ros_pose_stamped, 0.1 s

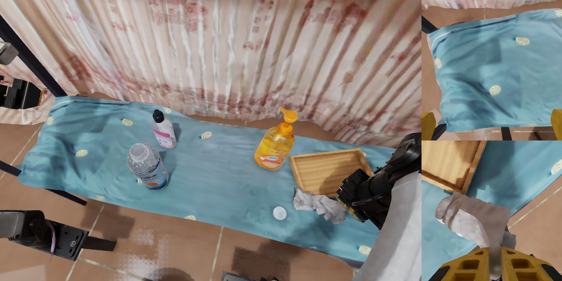R 240 -448 192, 5 -7 -100, -66 -75 2, 8. L 279 361 302, 47 1 -88, 0 -100 -1, 94. Camera 53 -167 702, 47 12 -87, 24 -97 0
right_pose: {position: {x: 0.2397, y: -0.4476, z: 0.1921}, orientation: {x: 0.935, y: -0.353, z: 0.037, w: 0.023}}
right_gripper: {position: 0.0084}
left_pose: {position: {x: 0.2788, y: 0.3612, z: 0.3025}, orientation: {x: -0.970, y: -0.001, z: -0.243, w: 0.007}}
left_gripper: {position: 0.0944}

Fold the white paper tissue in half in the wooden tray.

right_pose: {position: {x: 0.2479, y: -0.4795, z: 0.2059}, orientation: {x: 0.903, y: -0.424, z: 0.055, w: 0.029}}
right_gripper: {position: 0.0000}
left_pose: {position: {x: 0.2787, y: 0.3611, z: 0.3025}, orientation: {x: -0.970, y: -0.001, z: -0.243, w: 0.007}}
